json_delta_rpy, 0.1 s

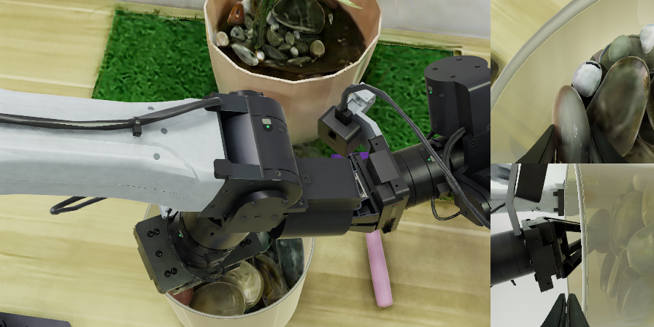R 139 -23 156, -44 90 -8, 5 -7 -100, 3. L 85 94 111, 0 30 -95, 57 -79 -24, 22. Camera -125 1 740, 47 6 -88, 13 -99 0

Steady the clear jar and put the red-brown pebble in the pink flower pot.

{"right": {"rotation": {"roll": -0.2, "pitch": 0.2, "yaw": -0.1}, "grip": 0.04}, "left": {"position": {"x": 1.2, "y": -2.0, "z": 8.9}, "rotation": {"roll": 0.0, "pitch": -0.4, "yaw": -0.9}, "grip": 0.12}}
